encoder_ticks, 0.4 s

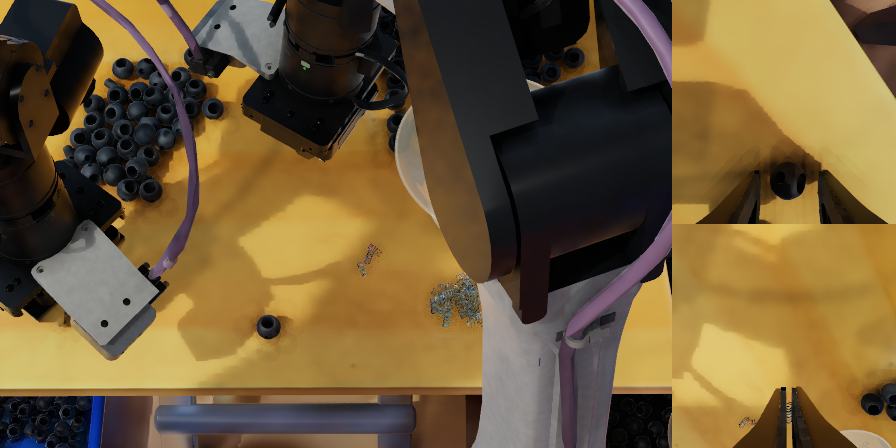R joints 21 105 72 -52 -5 -39, 318 -52 68, 4 12 -99, 87 -49 -2, 2. L joints -15 92 43 -43 4 114, 217 122 17, -5 -5 -100, -78 63 0, 30. Camera -150 -74 755, 50 0 -87, 0 -100 0
2286,3245,2865,1457,1988,1600,2,1875,3091,2538,1557,2090,3346,30

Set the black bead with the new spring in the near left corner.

2286,3245,2865,1457,1987,1600,0,1875,3091,2538,1557,2090,3346,5
